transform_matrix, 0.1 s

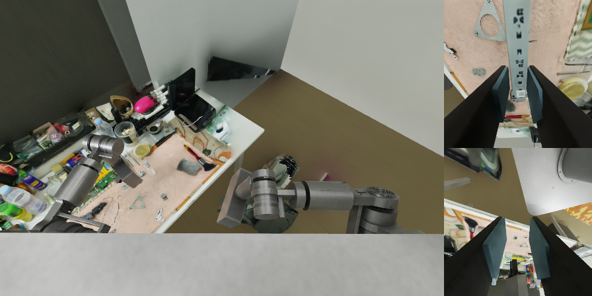R 305 -10 185, 9 29 -95, -95 31 1, 25. L 450 346 100, 10 -9 -99, 72 70 0, 19. Base. Camera 72 1 875, 56 0 -83, 0 -100 1
right matrix: -0.294 -0.952 0.086 0.305 -0.906 0.306 0.293 -0.010 -0.306 0.009 -0.952 0.185; gripper: 0.025
left matrix: -0.691 0.716 0.095 0.450 0.710 0.698 -0.091 0.346 -0.132 0.005 -0.991 0.100; gripper: 0.019
base: 0.000 0.000 0.000

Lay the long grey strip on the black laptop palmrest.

right matrix: -0.296 -0.951 0.086 0.305 -0.905 0.308 0.294 -0.010 -0.306 0.009 -0.952 0.185; gripper: 0.026
left matrix: -0.692 0.716 0.093 0.449 0.710 0.698 -0.091 0.346 -0.130 0.003 -0.992 0.101; gripper: 0.015
